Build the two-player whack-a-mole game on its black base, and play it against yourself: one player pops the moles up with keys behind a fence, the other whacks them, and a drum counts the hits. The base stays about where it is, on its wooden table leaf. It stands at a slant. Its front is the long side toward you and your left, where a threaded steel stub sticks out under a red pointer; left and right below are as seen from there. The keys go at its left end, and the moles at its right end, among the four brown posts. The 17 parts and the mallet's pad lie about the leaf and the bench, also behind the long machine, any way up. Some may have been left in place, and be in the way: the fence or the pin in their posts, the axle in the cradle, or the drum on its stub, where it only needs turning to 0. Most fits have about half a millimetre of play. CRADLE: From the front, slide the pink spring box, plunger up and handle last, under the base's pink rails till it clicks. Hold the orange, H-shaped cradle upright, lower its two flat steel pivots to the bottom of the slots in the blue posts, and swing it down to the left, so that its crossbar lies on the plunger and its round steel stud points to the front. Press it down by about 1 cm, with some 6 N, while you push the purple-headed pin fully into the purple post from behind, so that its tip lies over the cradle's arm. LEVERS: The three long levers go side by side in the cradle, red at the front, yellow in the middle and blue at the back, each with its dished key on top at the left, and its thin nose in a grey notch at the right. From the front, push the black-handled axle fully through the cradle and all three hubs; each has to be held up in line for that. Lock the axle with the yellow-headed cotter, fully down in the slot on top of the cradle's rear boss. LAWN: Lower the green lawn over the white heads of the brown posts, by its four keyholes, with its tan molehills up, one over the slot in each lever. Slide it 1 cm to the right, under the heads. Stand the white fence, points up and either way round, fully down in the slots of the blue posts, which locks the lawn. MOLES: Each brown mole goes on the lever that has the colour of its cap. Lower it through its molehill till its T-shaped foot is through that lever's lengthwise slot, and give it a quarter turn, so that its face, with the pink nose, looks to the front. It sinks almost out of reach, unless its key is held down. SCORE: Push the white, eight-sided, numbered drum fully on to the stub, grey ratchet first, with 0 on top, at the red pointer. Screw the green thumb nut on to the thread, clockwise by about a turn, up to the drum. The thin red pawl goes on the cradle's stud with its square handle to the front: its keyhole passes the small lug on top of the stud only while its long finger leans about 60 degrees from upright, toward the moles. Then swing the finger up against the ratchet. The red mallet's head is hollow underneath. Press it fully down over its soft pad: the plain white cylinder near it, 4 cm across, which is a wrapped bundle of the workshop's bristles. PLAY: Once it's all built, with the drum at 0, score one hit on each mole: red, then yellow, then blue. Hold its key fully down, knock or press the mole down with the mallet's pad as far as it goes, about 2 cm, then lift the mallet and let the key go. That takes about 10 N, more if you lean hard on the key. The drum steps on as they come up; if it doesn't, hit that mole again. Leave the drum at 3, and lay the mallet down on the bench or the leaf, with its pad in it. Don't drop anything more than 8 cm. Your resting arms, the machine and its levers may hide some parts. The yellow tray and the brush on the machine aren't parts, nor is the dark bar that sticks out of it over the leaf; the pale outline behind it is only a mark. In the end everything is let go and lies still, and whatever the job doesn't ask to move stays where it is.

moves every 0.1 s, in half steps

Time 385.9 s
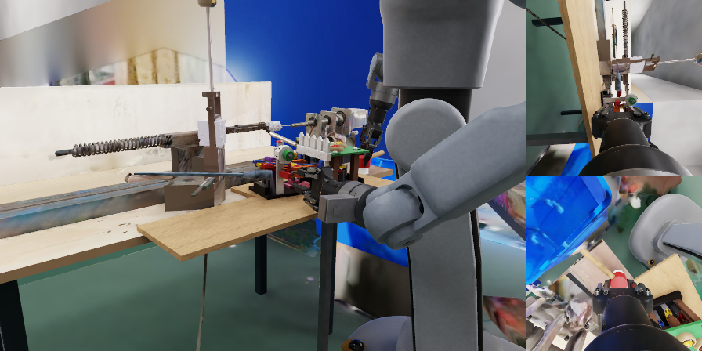C514 R576564563475597504501505400048e650429588 L513553471451503587503400505027e607491371

R504500502
R499500503
R495502503
R498502501
